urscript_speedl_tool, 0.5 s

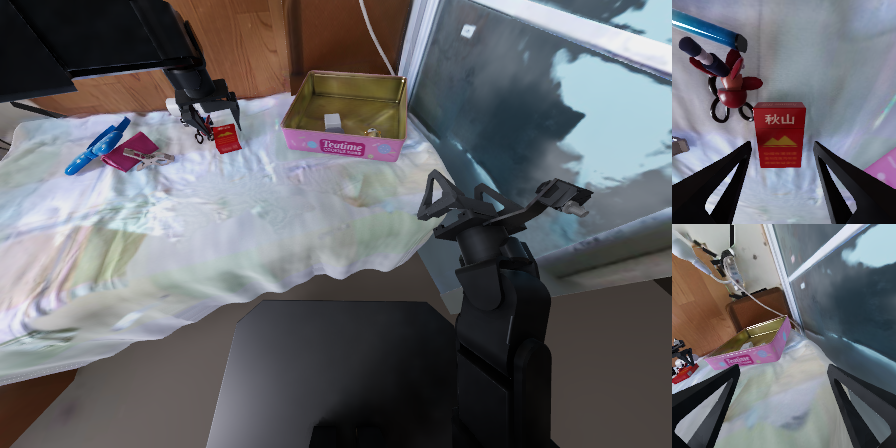R 202 234 213, -1 -3 100, 95 32 2, 99. L -284 287 447, -2 100 6, 92 0 39, 72. Base. Camera 326, 0 86 51, 100 0 0

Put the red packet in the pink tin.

speedl(in_tool([0.000, 0.000, 0.000, 0.00, 0.00, 0.00]), a=5) # right
rq_move(2) # right
speedl(in_tool([0.001, -0.005, 0.041, 0.00, 0.00, 0.00]), a=5) # left
rq_move(90) # left
set_base([0.000, 0.000, 0.000])
